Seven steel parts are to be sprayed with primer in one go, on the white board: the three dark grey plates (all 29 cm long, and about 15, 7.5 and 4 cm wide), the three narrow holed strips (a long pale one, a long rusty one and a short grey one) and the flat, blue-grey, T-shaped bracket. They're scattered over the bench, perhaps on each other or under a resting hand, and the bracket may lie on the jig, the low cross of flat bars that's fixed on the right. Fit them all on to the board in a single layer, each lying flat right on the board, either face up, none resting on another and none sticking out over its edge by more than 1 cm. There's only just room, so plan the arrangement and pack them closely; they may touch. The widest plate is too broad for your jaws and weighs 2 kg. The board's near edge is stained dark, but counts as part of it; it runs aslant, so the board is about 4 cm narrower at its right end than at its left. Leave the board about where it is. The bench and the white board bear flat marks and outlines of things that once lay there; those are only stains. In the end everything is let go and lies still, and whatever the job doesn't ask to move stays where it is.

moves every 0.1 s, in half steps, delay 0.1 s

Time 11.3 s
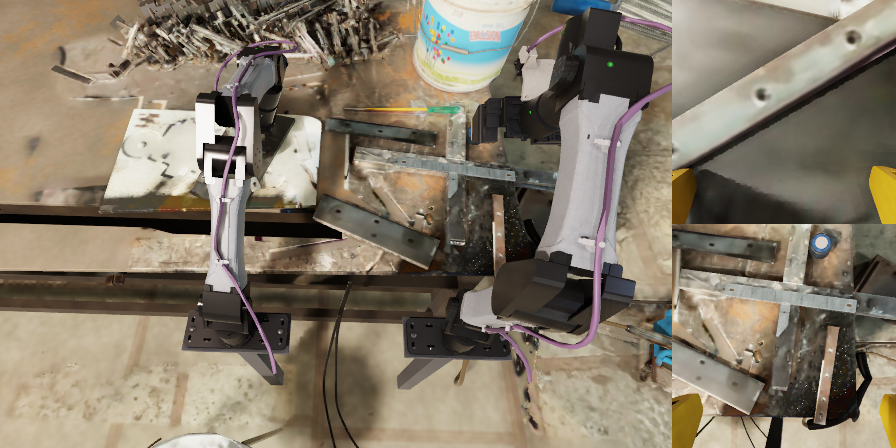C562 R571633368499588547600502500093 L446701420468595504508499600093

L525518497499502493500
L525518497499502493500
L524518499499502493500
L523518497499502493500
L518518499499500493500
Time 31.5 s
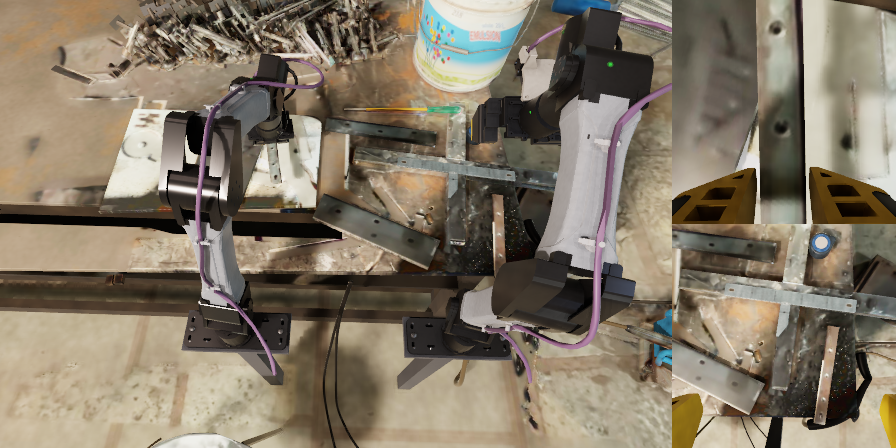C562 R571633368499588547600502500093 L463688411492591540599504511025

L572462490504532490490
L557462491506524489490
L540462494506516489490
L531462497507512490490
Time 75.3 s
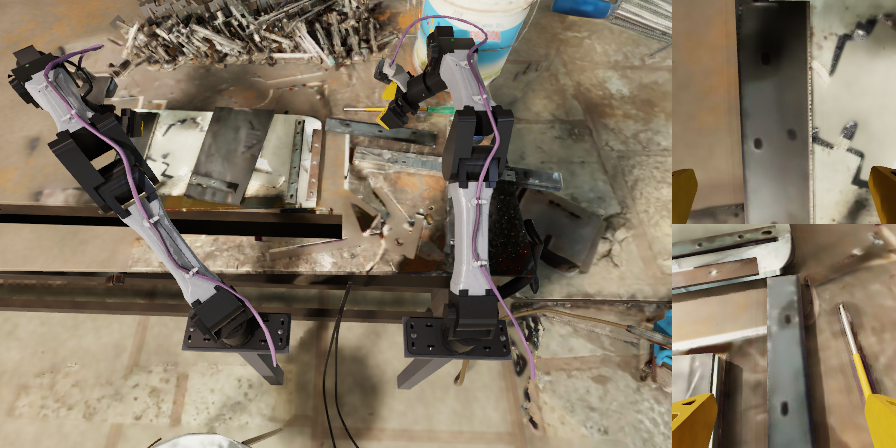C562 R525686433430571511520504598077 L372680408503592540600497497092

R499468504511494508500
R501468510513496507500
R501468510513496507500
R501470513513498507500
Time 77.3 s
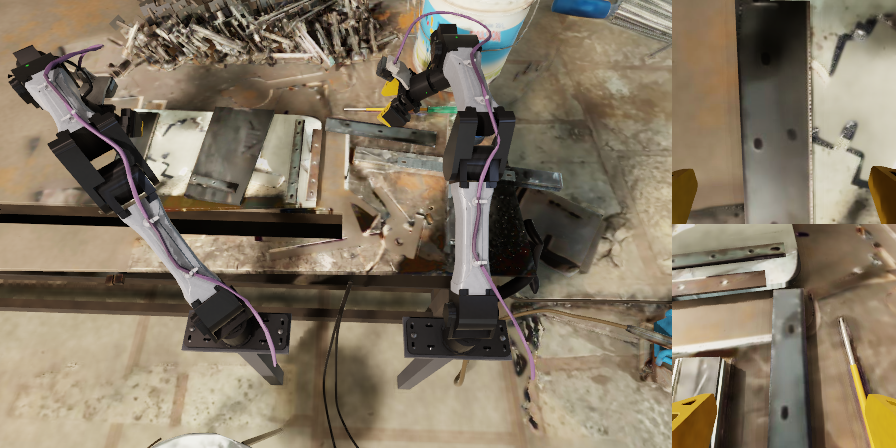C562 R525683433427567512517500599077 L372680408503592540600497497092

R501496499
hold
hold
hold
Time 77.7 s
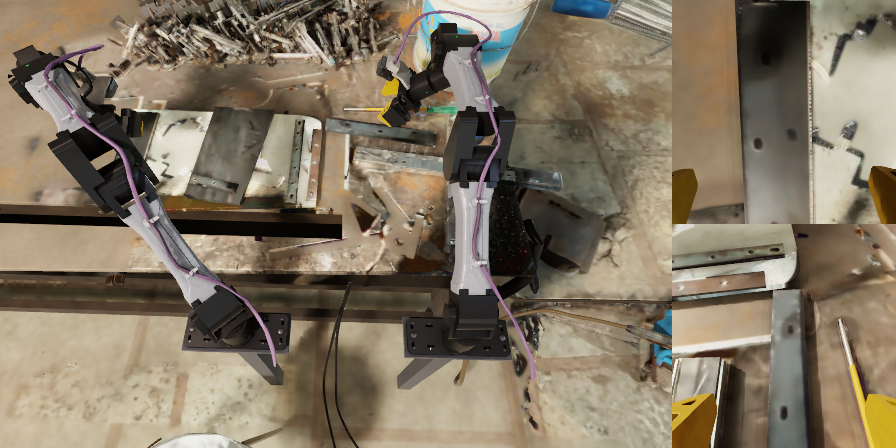C562 R525682433427567513517500599077 L372680408503592540600497497092

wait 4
R501510499500500497500
R501518499499500496500
R503542500499500490500
R506562506499500484500
R510582507499500479500
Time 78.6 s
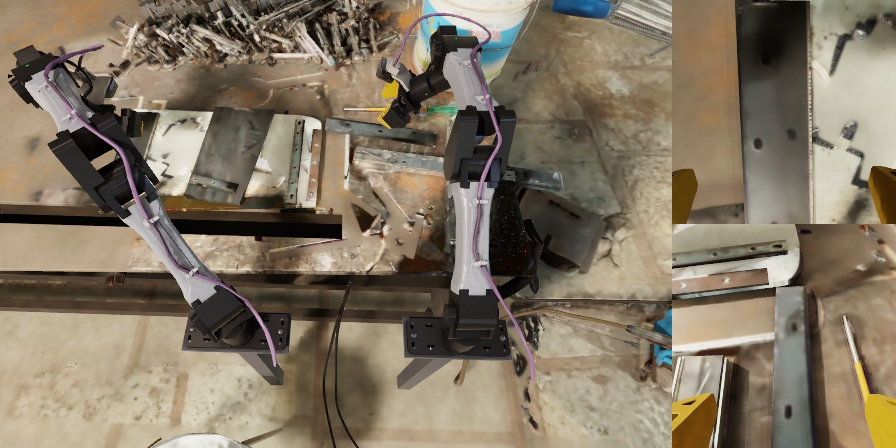C562 R526686432428569511517502598077 L372680408503592539600497497092

R508592508501500476500
R504598507500500477500
R500594506500498480500
R497570511503498486500
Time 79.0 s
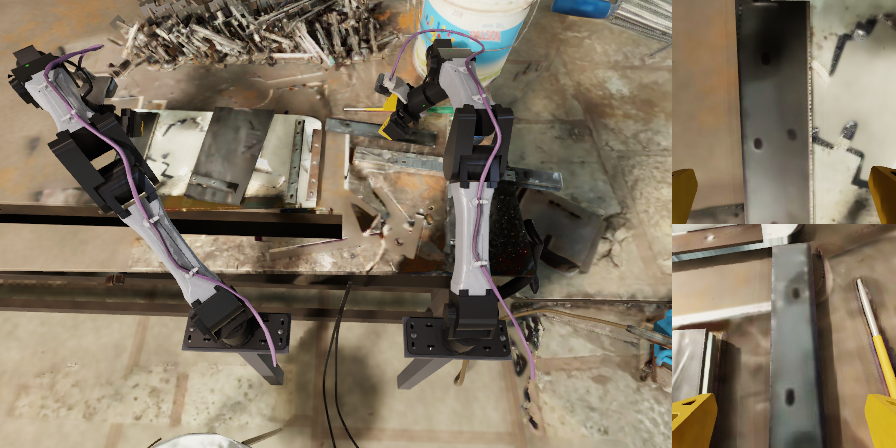C562 R527696432434574511518502598077 L372680408503592539600497497092

R497564511503498492500
R499562504500498492500
R499562501497498494500
R497554500496498493500
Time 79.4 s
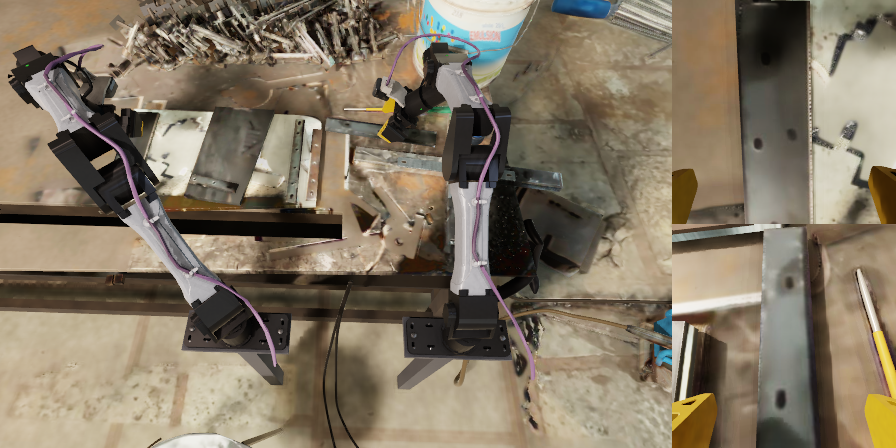C562 R527698433435575512518499598077 L372680408503592539600497497092

R497548500497498494500
R497548500496498493500
R497548497496498493500
R497548497494498494500
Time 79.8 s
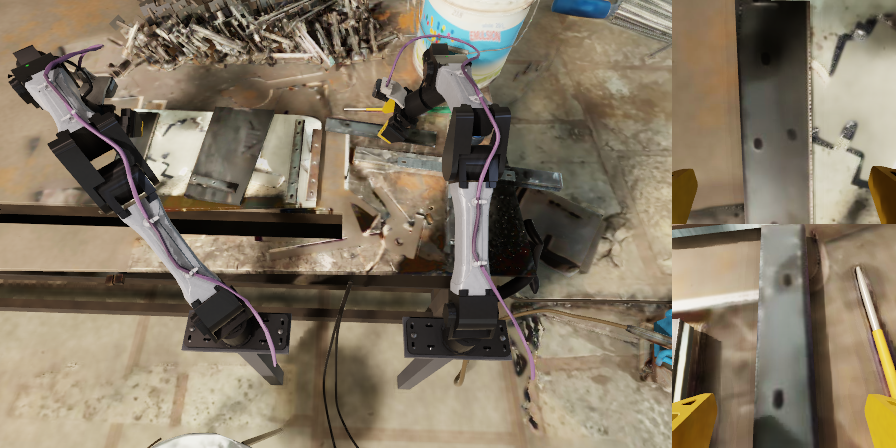C562 R527698433436576513518498598077 L372680408503592539600497497092

R497546497496498496500
R497544494494498497500
R499532496
R500516497
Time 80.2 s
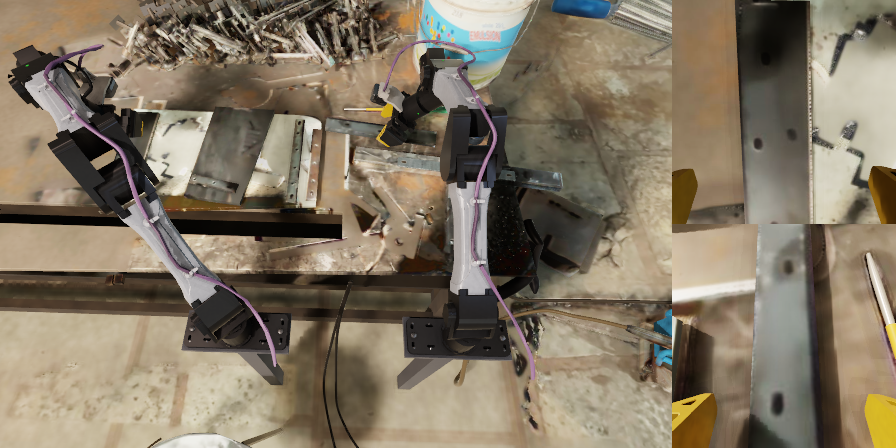C562 R527704433437577511518500598077 L372680408503592539600497497092

hold
R500496500
R500496500
R500496500
R500496500
R499496499
R500496500
R500496500
R500496500
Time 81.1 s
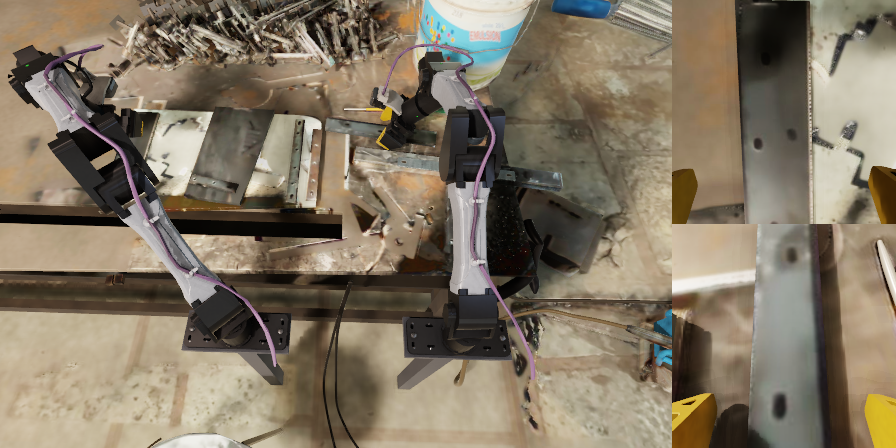C562 R527705433437577511517500599077 L372680408503592539600497497092

R500496500
R500496500
R500496500
R500496500
R500496500
R500496500
R500496500
R500496500500500500460
R500496500500500500460
R499496501500502500460
R499496501500502500460
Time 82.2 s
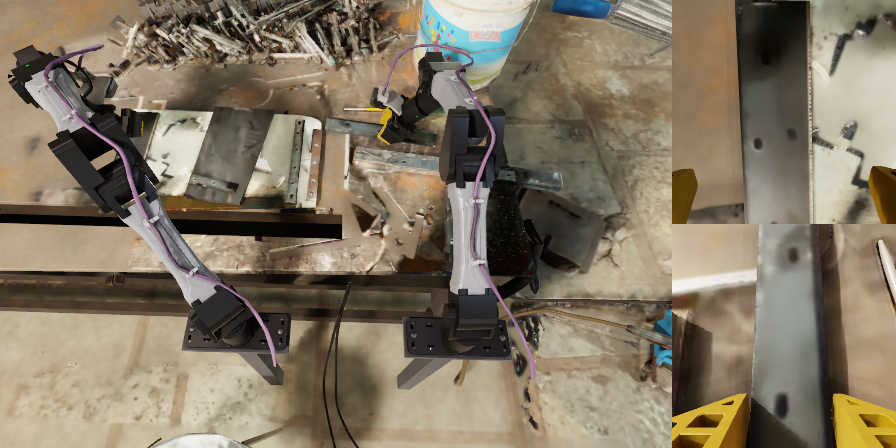C562 R527705433437577511517500599041 L372680408503592539600497497092

R499496501500502500460
R500496500500500500460
R497484506504500501490
R496470510508500506490
R492442514511500508490
R489412520517498511490
R492390514513500510490
R496368507510500507490
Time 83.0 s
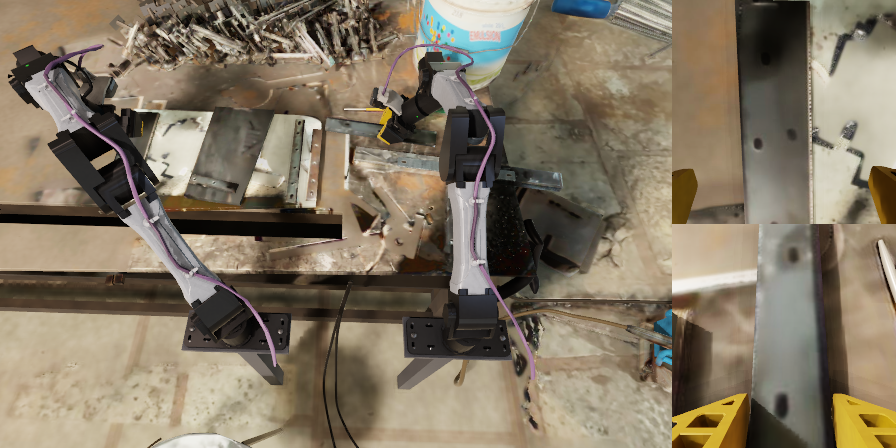C562 R527704433438577511517500599041 L372680408503592539600497497092

R497368500507500504490
R499384490501500501490
R497414486
R496432487
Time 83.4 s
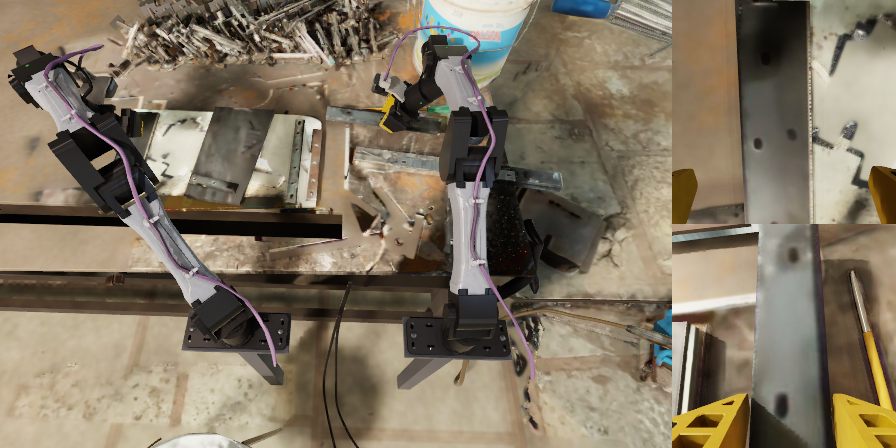C562 R528693433439579511518499598041 L372680408503592539600497497092

R493450493501500507490
R492454497504500507490
R490452501506500508490
R492452503507500510490
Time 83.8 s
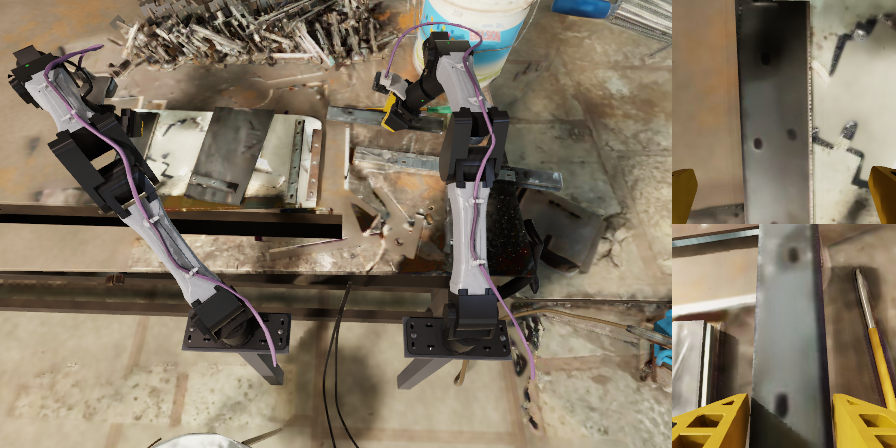C562 R528692432440579510518502598041 L372680408503592539600497497092

R492452503507500510490
R490452504508500508490
R490452504508500508490
R492456506507500507490
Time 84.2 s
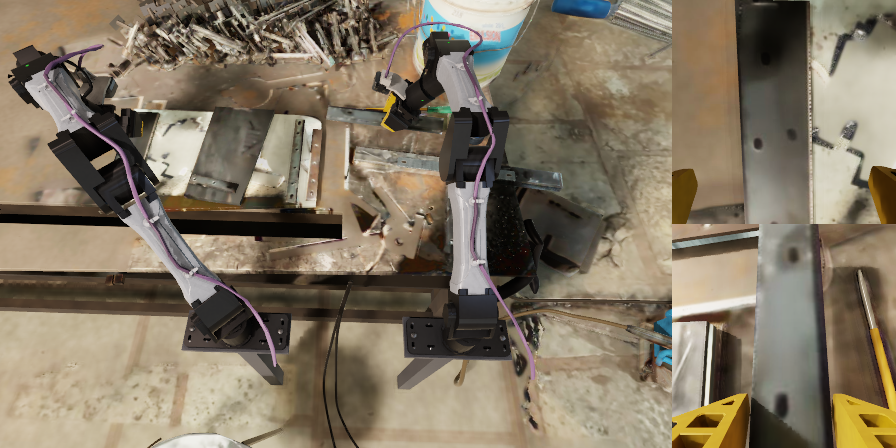C562 R528692432439579509518502598041 L372680408504592539600497497092

R493458504508500506490
R496466504507500504490
R497482500
hold
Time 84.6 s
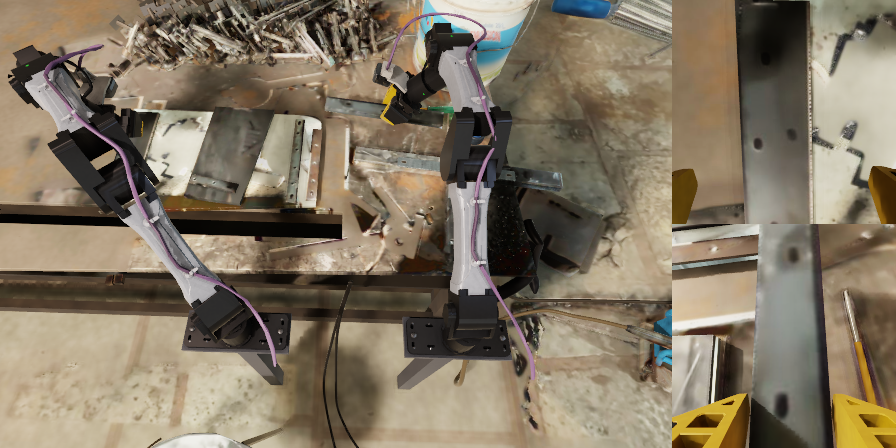C562 R527684433437576513518498598041 L372680408504592539600497497092

R494516497496504499490
R489522494496508499490
R470518490496520499490
R453504496504530499490
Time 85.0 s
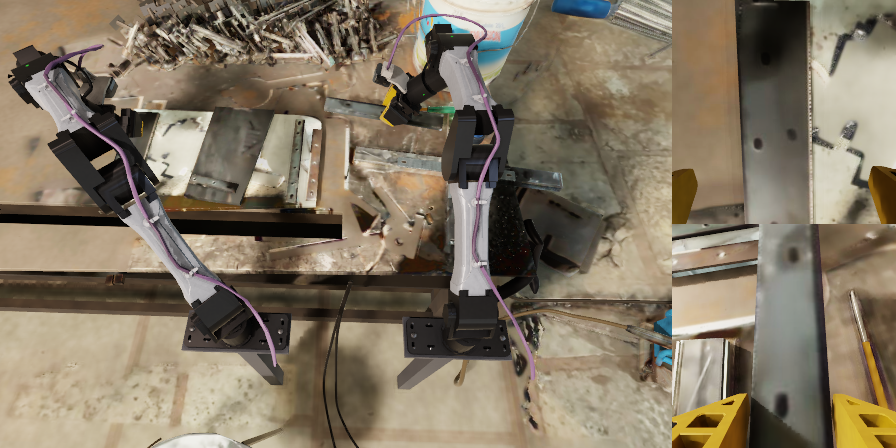C562 R526687429437577509521506598041 L372680408504592539600497497092

R428488501511544497490
R414480513517558494490
R401480520518574493490
R398486526520586494490
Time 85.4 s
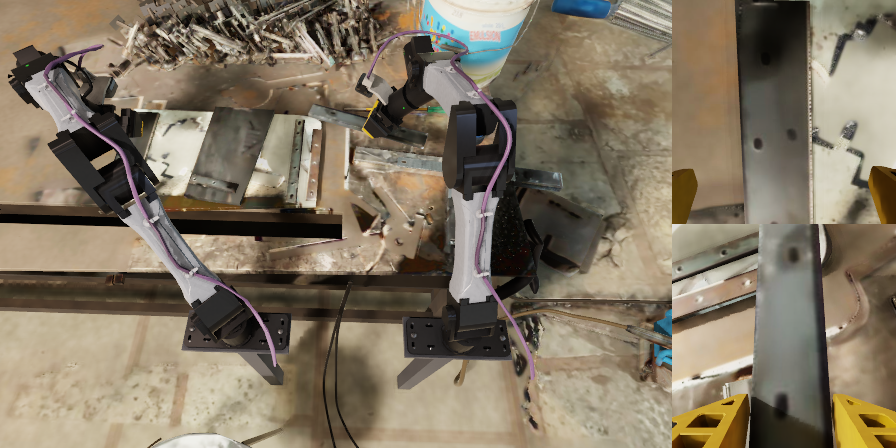C562 R512685419440578518540510591041 L372680408504592539600497497092

R400490533520596494490
R405488538521604496490
R411482544524610496490
R415474545528614494490
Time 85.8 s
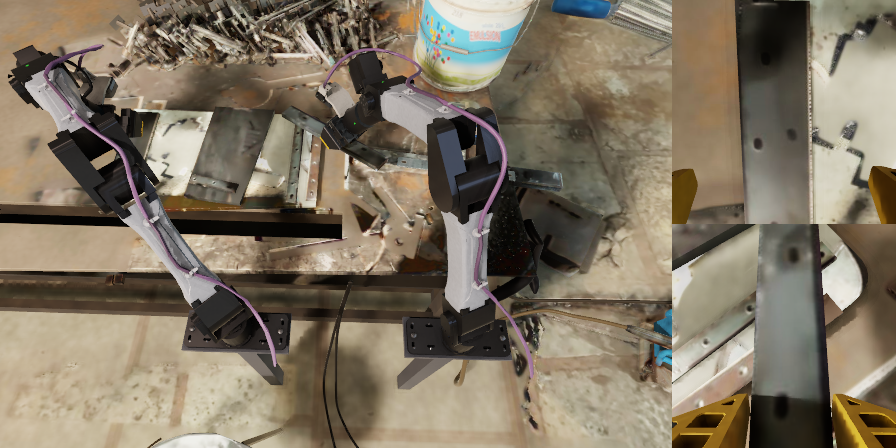C562 R491687411454582533569510571041 L372680408504592539600497497092

R419466544533616496490
R419460547534618497490
R427462554535614496490
R438486551530612493490
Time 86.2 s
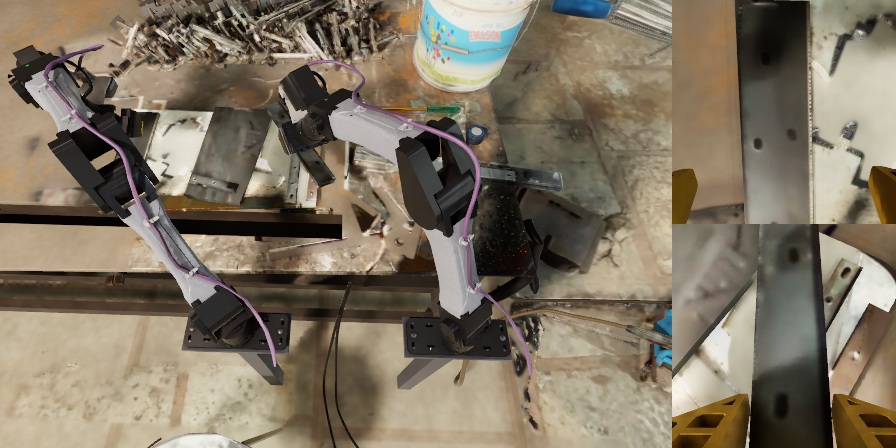C562 R469679407470581551592510539041 L372680408504592539600497497092

R470518541523600486490
R496538533518590479490
R523542531517574475490
R533532535521562473490
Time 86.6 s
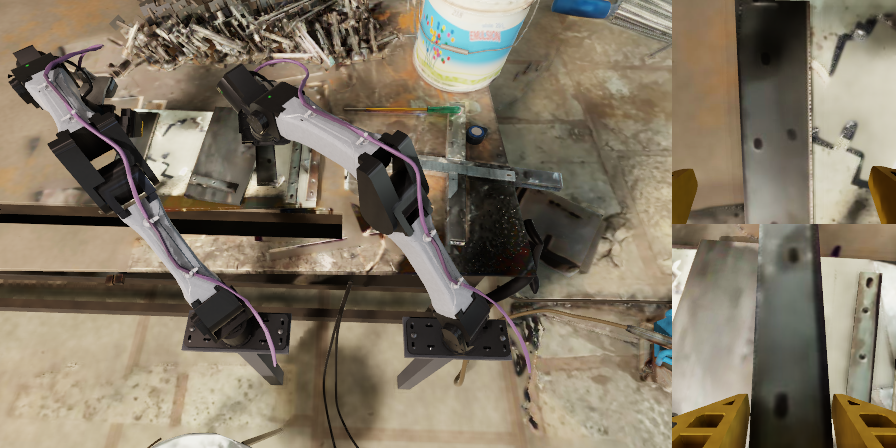C562 R456678406486581556599512507041 L372680408504592539600497497092

R544524538524546473490
R544520541527536473490
R542520542527528473490
R534518545528522475490
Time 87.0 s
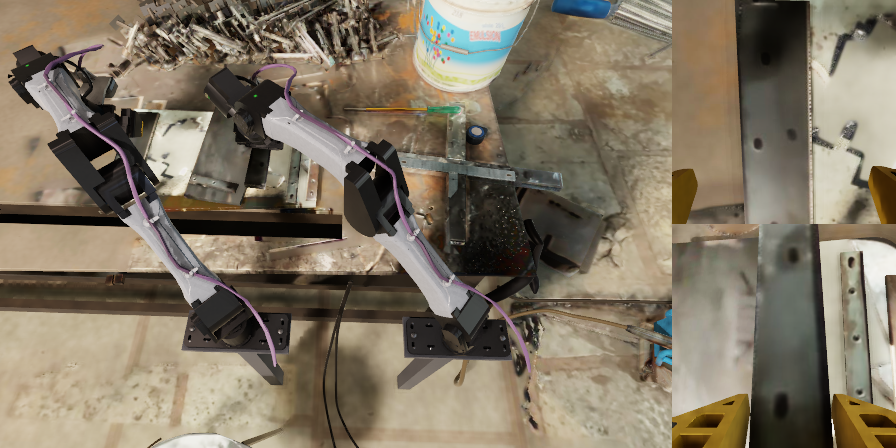C562 R458679404494583555599510495041 L372680408504592539600497497092

R527518549530520476490
R527520549530518476490
R527520547528518477490
R528510540527516479490
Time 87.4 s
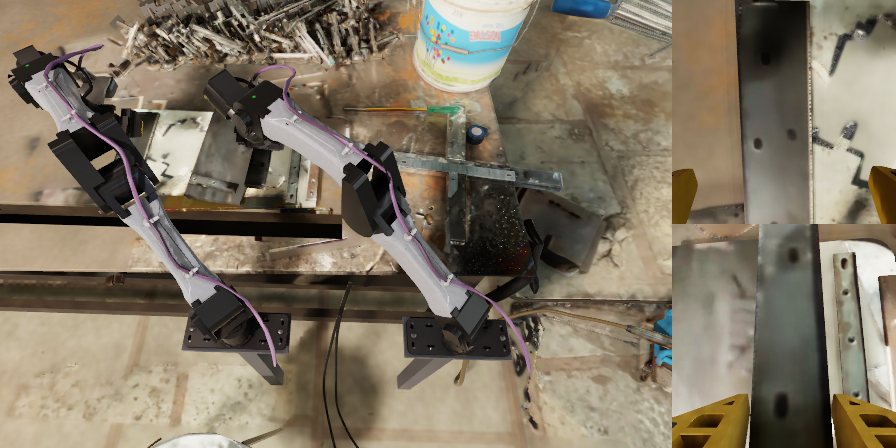C562 R459682406498583556600507493041 L372680408504592539600497497092

R524494535527514484490
R521480533527512487490
R521478527523512489490
R523482520518510487490
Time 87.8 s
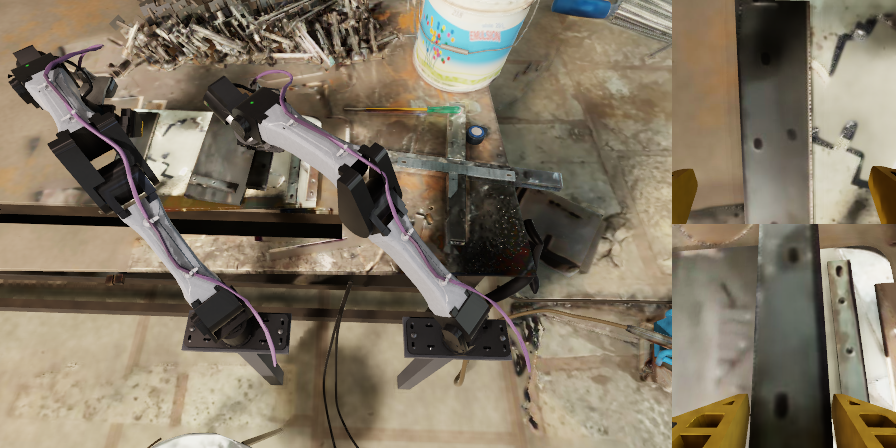C562 R459683409501579561599505491041 L372680408504592539600497497092

R524488513513508487490
R520492508510506490490
R514494506506504492490
R511492503
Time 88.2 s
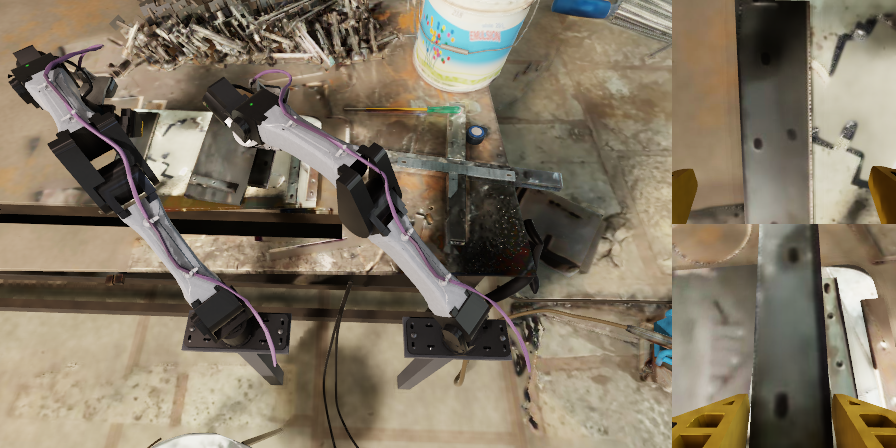C562 R461683410507576565599501488041 L372680408504592539600497497092

R506488503
R503490500
R501490499
R501492499
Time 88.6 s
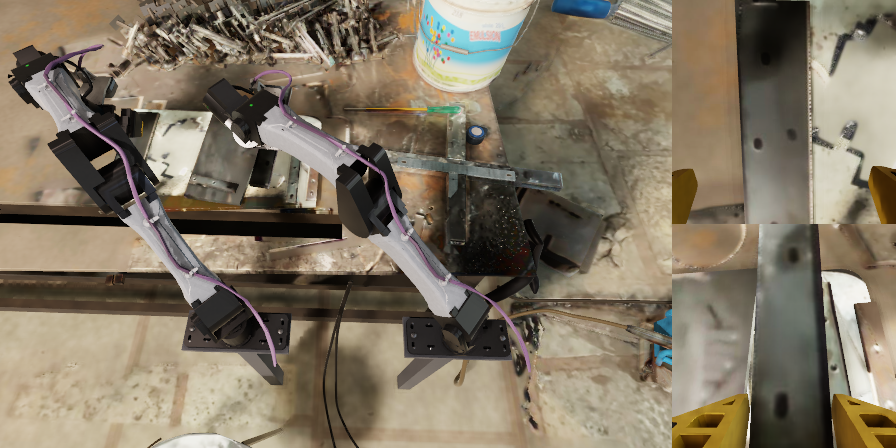C562 R461682411508575566599501487041 L372680408504592539600497497092

R503494497
R503500497
R504504496
R503504497
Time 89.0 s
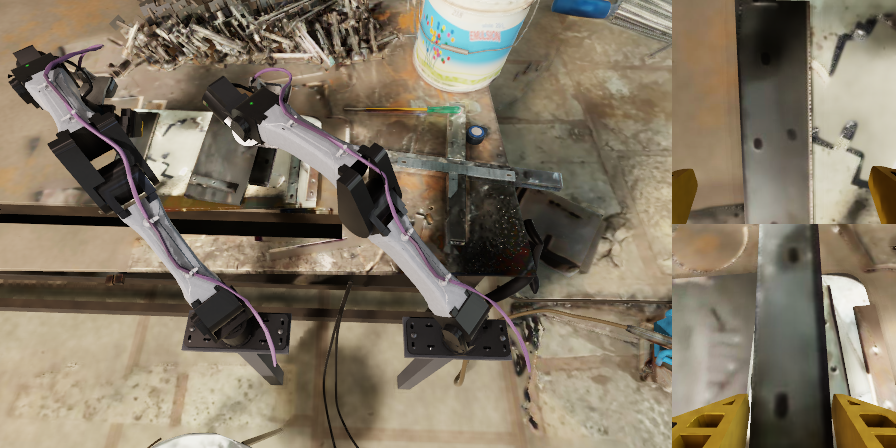C562 R461681411508575566599501487041 L372680408504592539600497497092

R501504499
R501504499
R500512500
R500520500
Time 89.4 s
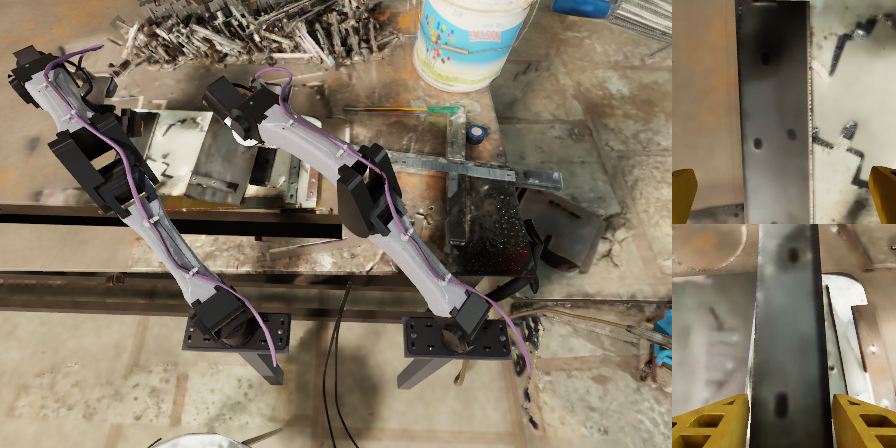C562 R462681410508575566599501487041 L372680408504592539600497497092

R499540501499498501490
R496562501496496501490
R493568504499494504490
R484556513501492510490
R479546516504494516490
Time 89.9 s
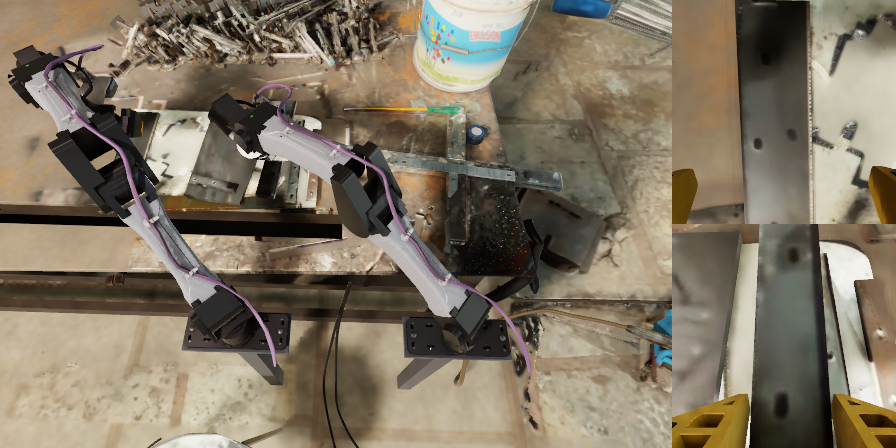C562 R464695409512577562599494488041 L372680408504592539600497497092

R477534517504494516490
R480528514504496516490
R486530511501496513490
R492534506499496510490
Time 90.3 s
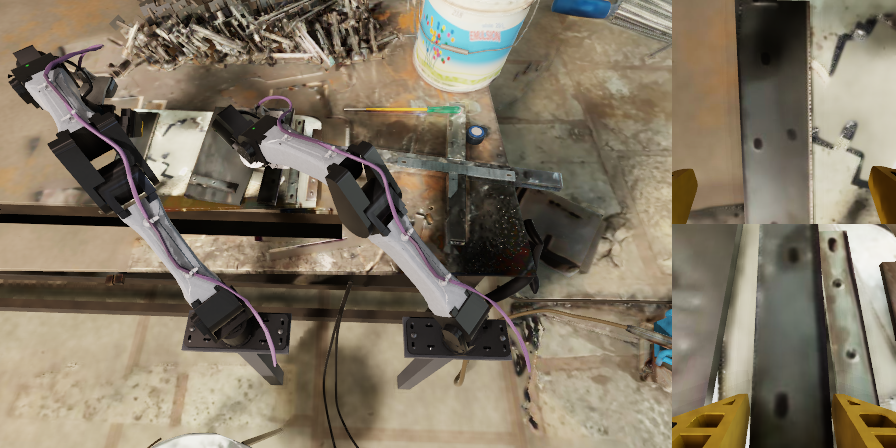C562 R462700410509577564599496489041 L372680408504592539600497497092

R496536501496496507490
R494530500496496507490
R494526500494496506490
R497524500494496506490
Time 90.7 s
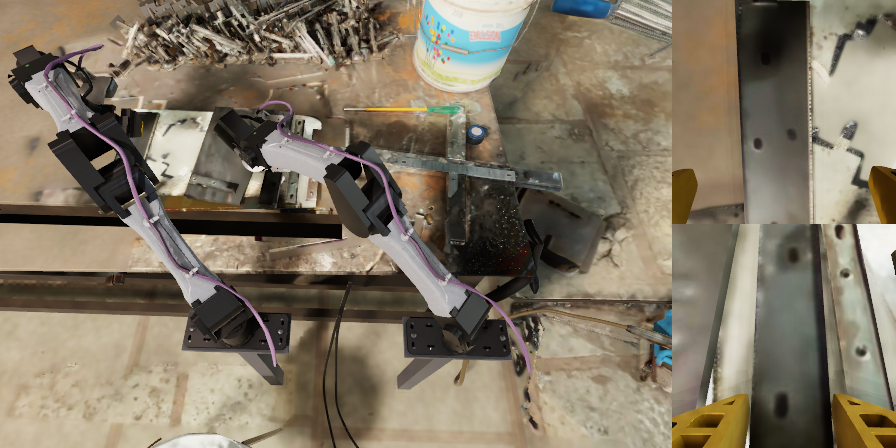C562 R462702409509577563599497490041 L372680408504592539600497497092

R497524500494496506490
R497524500494496506490
R497524500494496506490
R499524499494496506490
R499524496493496504490
R500524492492498500490
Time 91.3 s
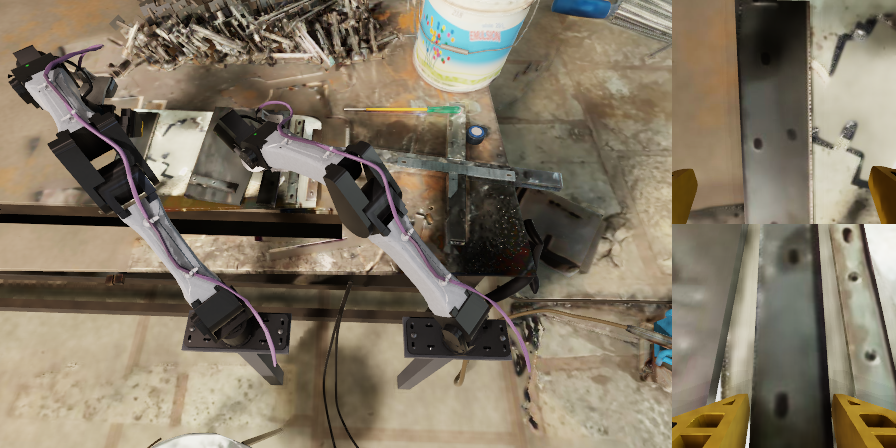C562 R461702410506576565600499491041 L372680408504592539600497497092

R504524490490498499490
R504524490490498499490
R504522490490498499490
R504522490490498499490
R504522490490498499490
R506520492492498497514
R506520492492498497507
R506520492492498497506
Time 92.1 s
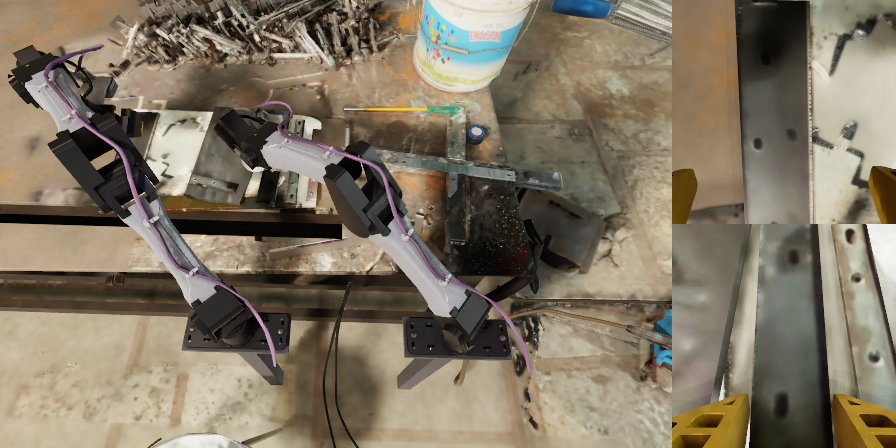C562 R461702411506576564600500491050 L372680408504592539600497497092

R503520489494498497500
R503520489496498496500
R503520489496498496500
R504518490494498494500
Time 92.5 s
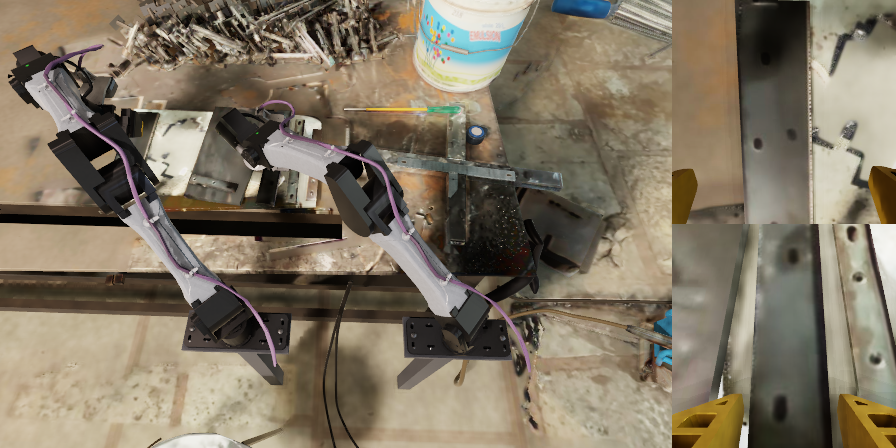C562 R461702411505577564600501491047 L372680408504592539600497497092

R508484497501502496500 L510500499
R510450504507504496500 L518500499
R508426503507504496500 L542500494501500501500
R508404503507502496500 L561484499507500504500
R508382503507502499500 L588460506516500510495
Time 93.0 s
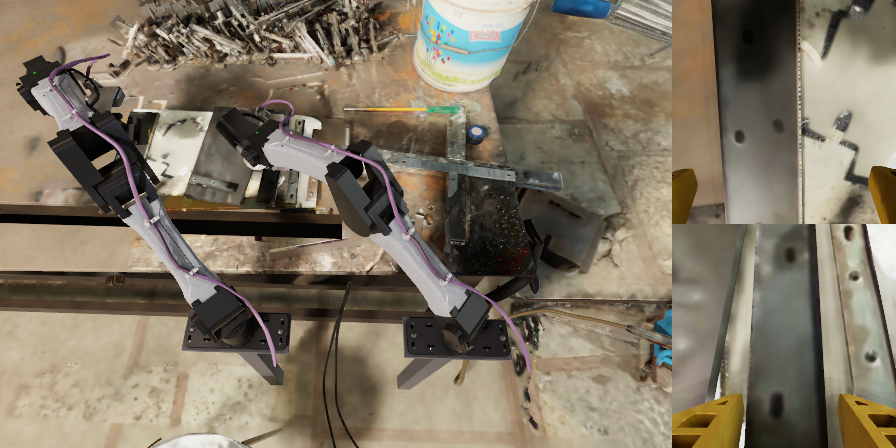C562 R461700411506577563600500491047 L379688405510594533600491497092

R514374500507504499500 L599438517523500514495
R535386493504504499500 L616436517525500517493
R555398487504504499500 L626444518527498516500
R589420479501506499500 L634458513524496513494
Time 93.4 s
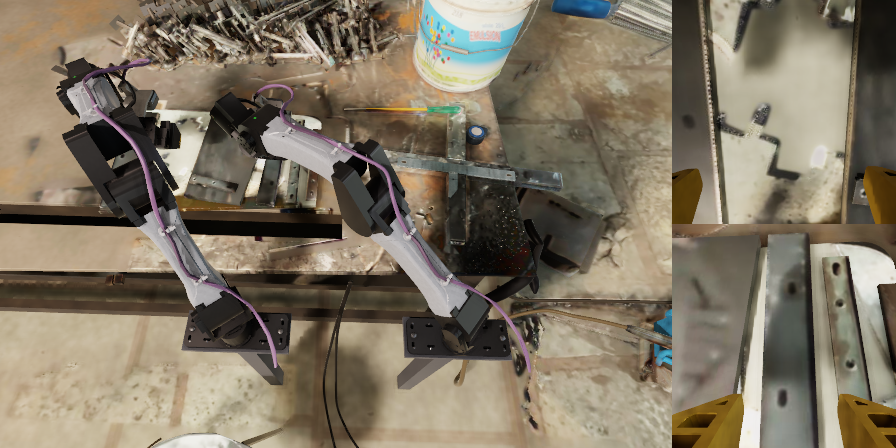C562 R463689410505577563600500491047 L401684403511592537599491493085

R610440477501508499500 L632462513524494513500
R627448480503508503500 L630462514524492513494
R632446484504508507500 L629462513525490511500
R636436486507508510500 L632462513525488511494
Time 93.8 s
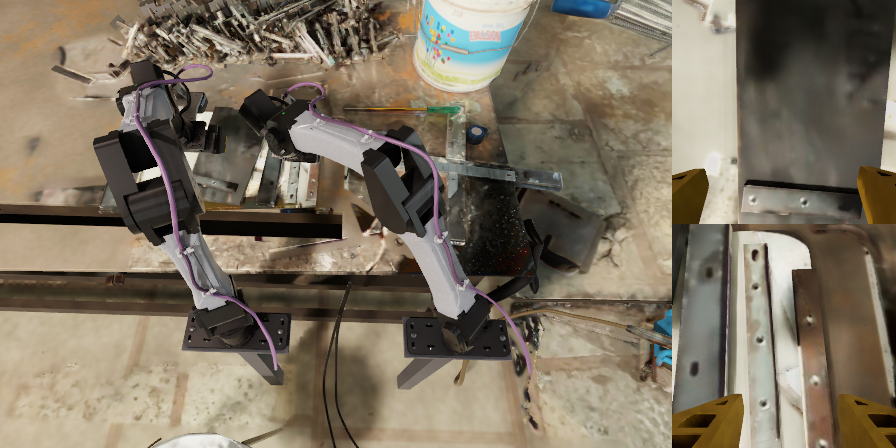C562 R485688402512582556599494488047 L428684401512591540599493488078

R639428489511508511500 L630462511527488510500
R640428487511506511500 L630464511525486508494
R641432486510506507500 L629464513527484507500
R640436484508506506505 L629464513527484504494
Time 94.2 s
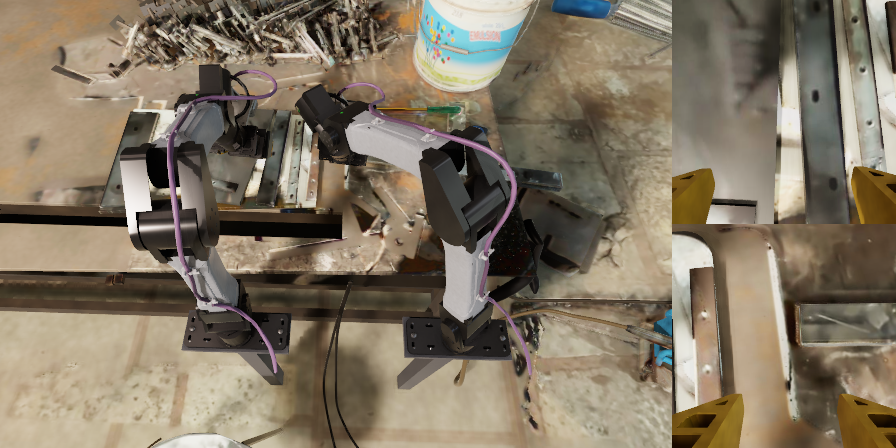C562 R510681397512583554598497482047 L454683399512589543599494484071

R643442481507504504505 L632466513527484504500
R644448477506504503500 L632464513528482503494
R647448477504502501500 L633464514528482503495
R646450476504502501500 L633466514528480500494
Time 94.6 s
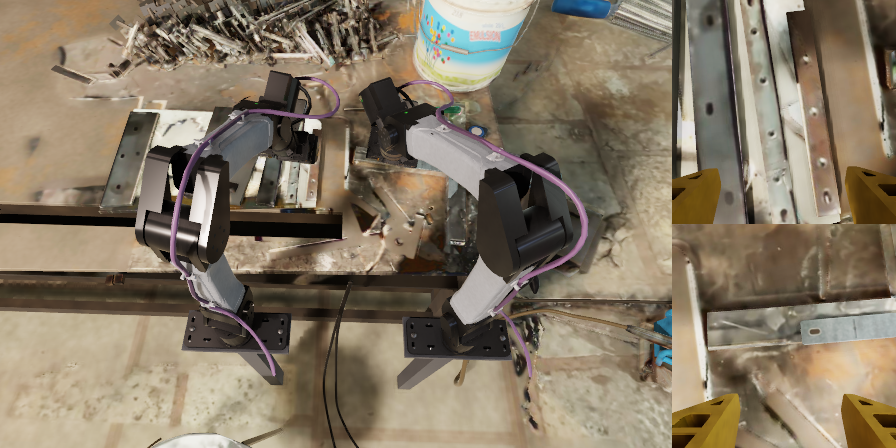C562 R536675392513584553597500476051 L481682396512588547598496481063

R647454472501500501500 L634468521528480500500
R647458466497498500500 L640468530530480499494
R646462462496498499500 L644466531528482497495
R643468456492496497505 L646464530530482496494
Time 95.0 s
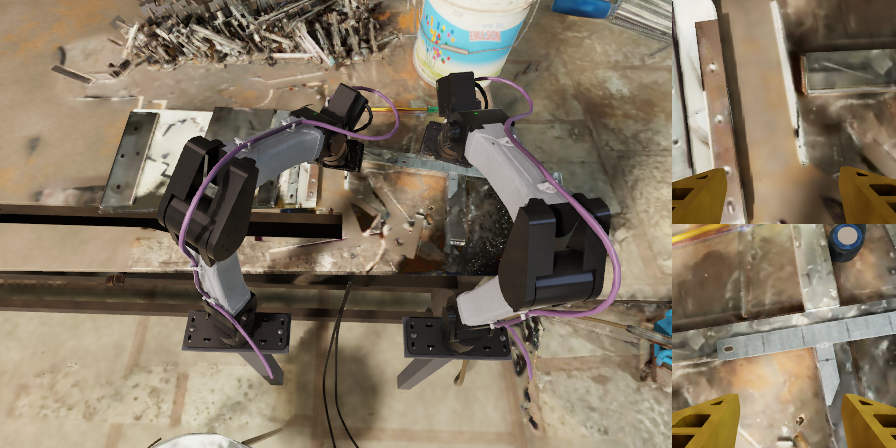C562 R563669389516583553595502469051 L506682393512585551598498480056

R641472452490494499505 L646464527528482494500
R640472453490492499500 L644468520525484497494
R637460459493492499500 L641474514524484499495
R637448467496490499500 L639478511521484501493
